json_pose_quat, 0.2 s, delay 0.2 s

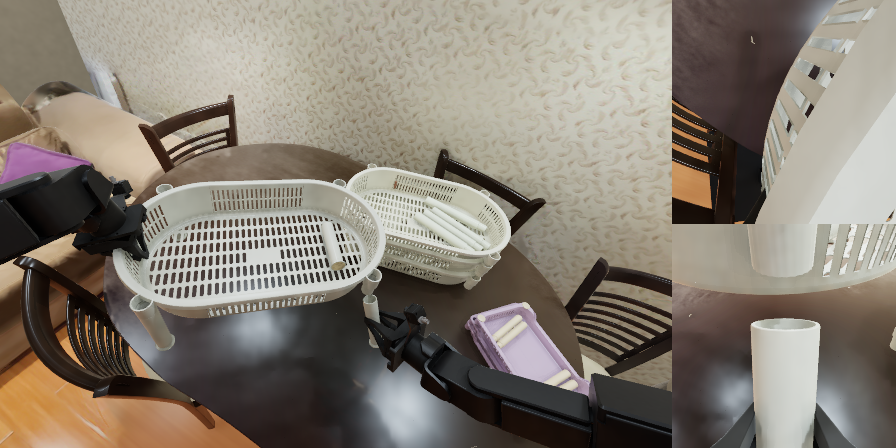R 374 -253 202, 79 55 -26, 57 -82 -2, 26. L 504 190 274, 3 -25 -97, 8 -96 26, 11. Camera 103 -52 776, 67 -20 -71, -15 -98 14
{"right": {"position": [0.374, -0.253, 0.202], "rotation": [0.188, -0.758, -0.232, -0.580], "gripper": 0.026}, "left": {"position": [0.504, 0.190, 0.274], "rotation": [0.128, 0.991, 0.041, 0.010], "gripper": 0.011}}

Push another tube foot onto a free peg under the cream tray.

{"right": {"position": [0.378, -0.251, 0.205], "rotation": [0.187, -0.755, -0.232, -0.584], "gripper": 0.000}, "left": {"rotation": [0.128, 0.991, 0.042, 0.011], "gripper": 0.000}}
